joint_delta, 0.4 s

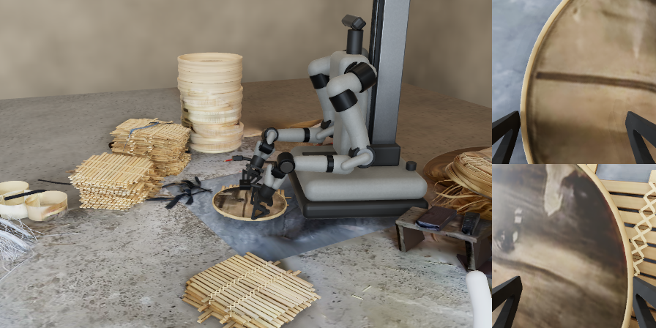R joints 23 6 -12 -117 15 64 2, 444 -48 73, 44 35 -83, 14 -94 -32, 90. L joints 26 16 2 -122 19 64 -3, 429 176 64, 47 -23 -85, -3 -97 24, 90. Torso joints 11. Base. Camera 561 1962 908, -5 -94 -34, -100 6 0

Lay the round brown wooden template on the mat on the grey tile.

R546590619433545505431499 L505445373522450477566499 B500500499
